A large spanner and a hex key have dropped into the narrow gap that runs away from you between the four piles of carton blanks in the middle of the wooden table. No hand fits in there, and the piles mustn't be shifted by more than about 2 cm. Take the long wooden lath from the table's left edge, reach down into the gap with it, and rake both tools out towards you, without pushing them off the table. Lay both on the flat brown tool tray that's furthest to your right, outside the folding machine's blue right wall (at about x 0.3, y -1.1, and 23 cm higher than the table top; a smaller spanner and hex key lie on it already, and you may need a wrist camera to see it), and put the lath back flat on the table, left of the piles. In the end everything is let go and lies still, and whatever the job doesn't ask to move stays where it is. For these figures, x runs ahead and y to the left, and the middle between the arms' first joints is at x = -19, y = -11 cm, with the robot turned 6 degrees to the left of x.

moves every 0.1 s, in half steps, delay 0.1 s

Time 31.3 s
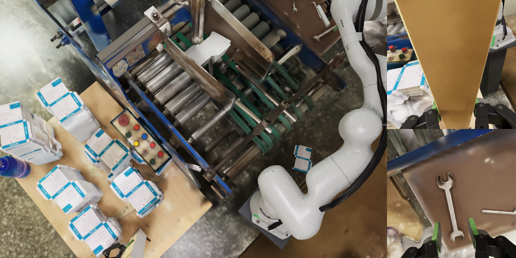C575 R640791439500600508452493588047e632749317 L453801226564541565568511427047e495700139

R434388427507498515500 L491500479494500492490
R427414410504494515500 L503500485494500492490
R424426396503492513500 L505500488495500494490
R427442378501494507500 L504498492
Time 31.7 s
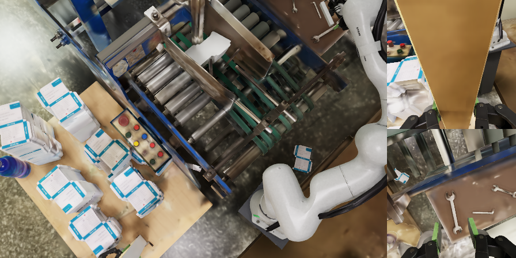C575 R627767423491599513451484586047e638739301 L451801222565541564568505427047e493700140

R435454369498496501500 L500496497
R440468362497496497500 L492468509499500498490
R442472361497498497500 L486444517
R446474360496498495500 L478400526496502495490
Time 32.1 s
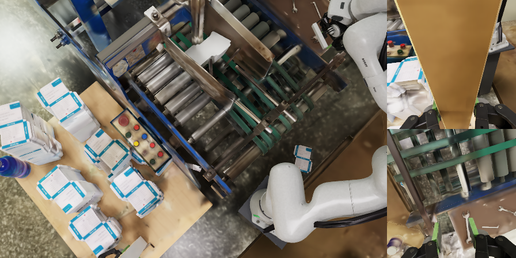C575 R613756395490599512448484584047e645735281 L450798223566541563568503427047e494700139

R445474361 L477378529491502492490
R440474362496498495500 L475364529490502491490
R437478362497496497500 L475368526491500492490
R432486364497496497500 L476372525492500491490e491500492
